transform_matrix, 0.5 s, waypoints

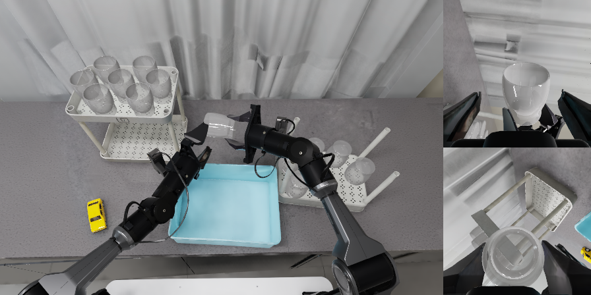R 428 -39 256, 57 71 -41, -67 11 -73, 60. L 398 27 247, 88 -47 -7, 11 6 99, 93. Camera 1 -8 852, 52 -1 -85, -2 -100 0
right matrix: 0.474 -0.671 0.570 0.428 -0.695 0.113 0.710 -0.039 -0.541 -0.733 -0.413 0.256; gripper: 0.060
left matrix: 0.461 0.108 0.881 0.398 0.882 0.057 -0.468 0.027 -0.101 0.993 -0.068 0.247; gripper: 0.093

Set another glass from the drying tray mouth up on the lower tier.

right matrix: 0.473 -0.672 0.570 0.428 -0.695 0.112 0.710 -0.039 -0.541 -0.732 -0.414 0.256; gripper: 0.050
left matrix: 0.444 0.080 0.892 0.440 0.891 0.068 -0.450 0.014 -0.097 0.994 -0.041 0.259; gripper: 0.094
